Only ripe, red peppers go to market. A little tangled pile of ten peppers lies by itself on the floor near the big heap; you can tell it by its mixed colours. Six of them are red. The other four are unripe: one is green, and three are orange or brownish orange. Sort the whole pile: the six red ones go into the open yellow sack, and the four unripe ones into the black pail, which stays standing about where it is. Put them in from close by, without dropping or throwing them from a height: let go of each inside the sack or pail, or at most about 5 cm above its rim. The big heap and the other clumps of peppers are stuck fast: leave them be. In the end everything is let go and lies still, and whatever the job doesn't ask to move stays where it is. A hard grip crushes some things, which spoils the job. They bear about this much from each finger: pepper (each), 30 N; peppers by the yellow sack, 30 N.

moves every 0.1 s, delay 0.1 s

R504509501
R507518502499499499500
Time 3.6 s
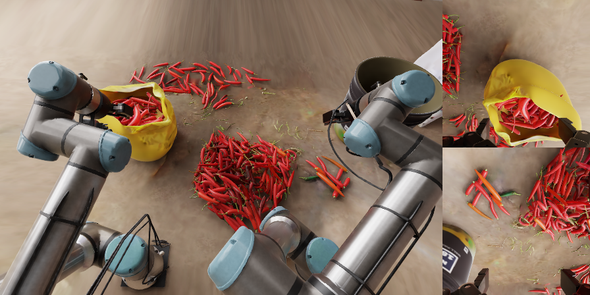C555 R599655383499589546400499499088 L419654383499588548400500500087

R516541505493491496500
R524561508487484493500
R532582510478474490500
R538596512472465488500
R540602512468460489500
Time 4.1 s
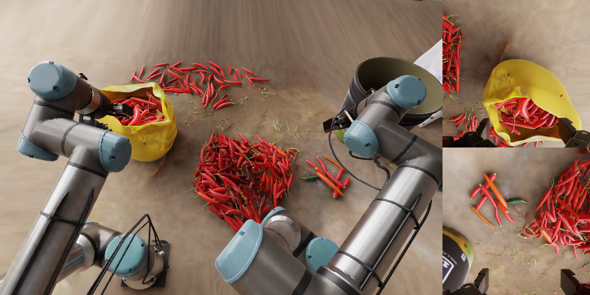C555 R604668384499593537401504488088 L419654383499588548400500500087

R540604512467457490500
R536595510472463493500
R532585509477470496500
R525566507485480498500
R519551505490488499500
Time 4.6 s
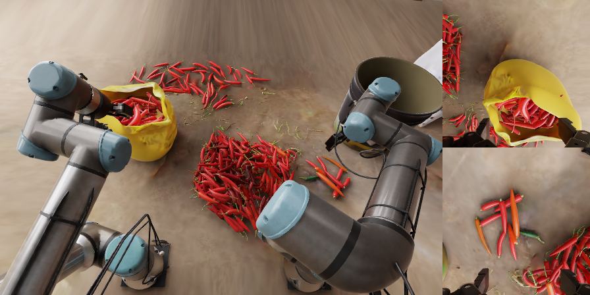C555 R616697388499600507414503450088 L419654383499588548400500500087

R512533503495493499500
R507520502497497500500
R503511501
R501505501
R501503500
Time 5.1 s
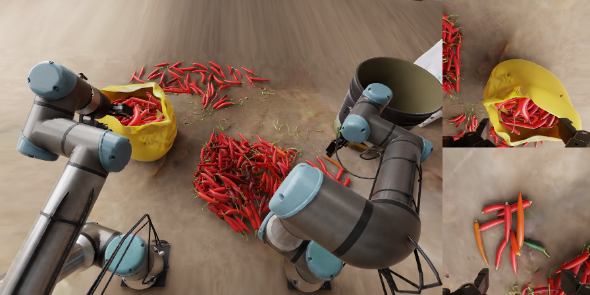C555 R620707389500600500418500443088 L419654383499588548400500500087

hold
hold
hold
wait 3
R502508497500500500460
R504517493500500500460
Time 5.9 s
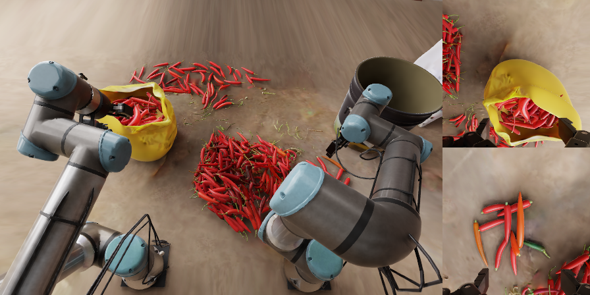C555 R620708389499600500418499443088 L419654383499588548400500500087

R510538484500500500460
R515556476
R517565473500500500460
R518567471500500500461
R515556476500500500475
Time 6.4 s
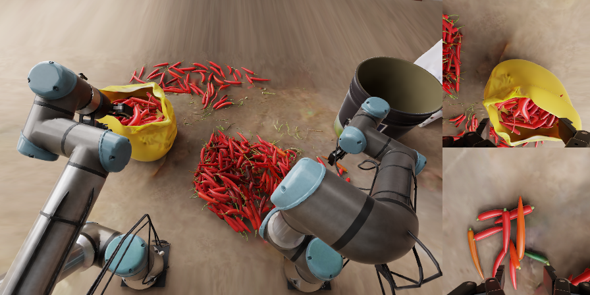C555 R623719384499600500418499443050 L419654383499588548400500500087

R512545480500500500479
R507529487500500500482
R504518492500500500493
R502509496
R501504498
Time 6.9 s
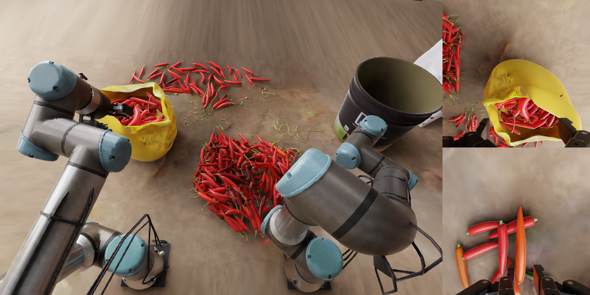C555 R626732378499600500418499443027 L419654383499588548400500500087

R501502499
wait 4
R500508500
R500516500
R500532500
R500546500
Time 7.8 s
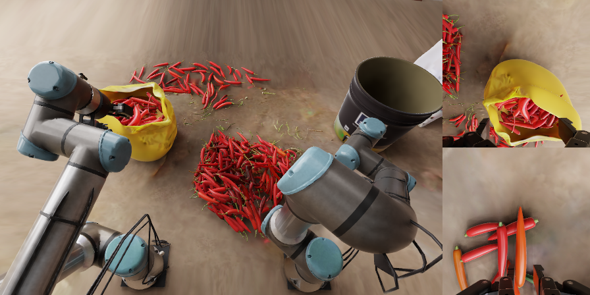C555 R627735378499600500418499443027 L419654383499588548400500500087

R500550500
R500550500
R500541500
R500533500
R500523500
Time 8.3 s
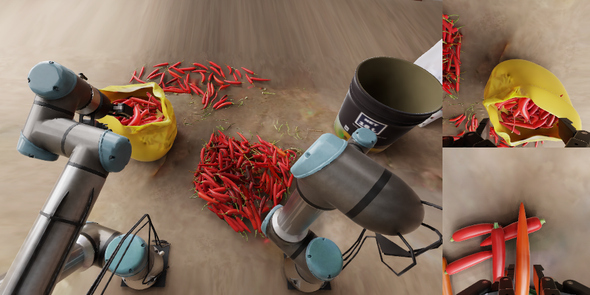C555 R627748378499600500418499443027 L419654383499588548400500500087

R500515500
R500509500
R500505500
R500503500500499500492
R500502500500499500492
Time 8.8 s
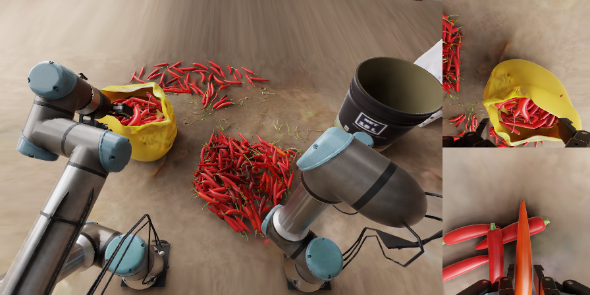C555 R627753378499600500418499443027 L419654383499588548400500500087

R500501500500499500492
hold
R500495500500500500495
R500491500
R500478500
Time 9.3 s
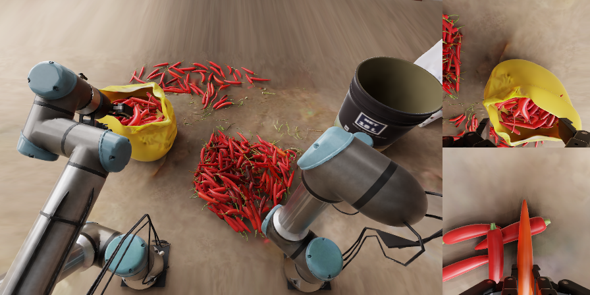C555 R627753378499600500418499442018 L419654383499588548400500500087

R501466501
R501448501
R501434501
R500427501
R500423500
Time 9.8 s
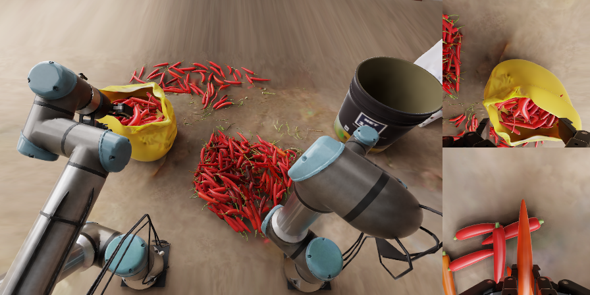C555 R627742378499600499418499442018 L419654383499588548400500500087

R500434500
R499446500
R500463500
R500477500
R500487500
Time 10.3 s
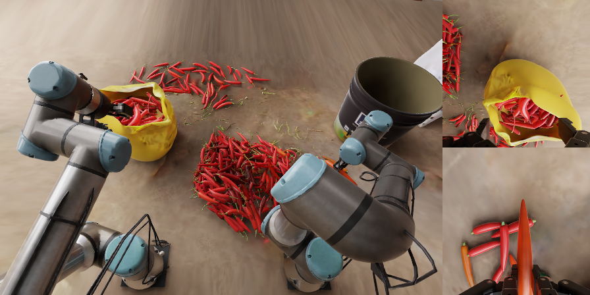C555 R627725378499600499418499442018 L419654383499588548400500500087

R500493500
R500496500
R500497500
hold
hold
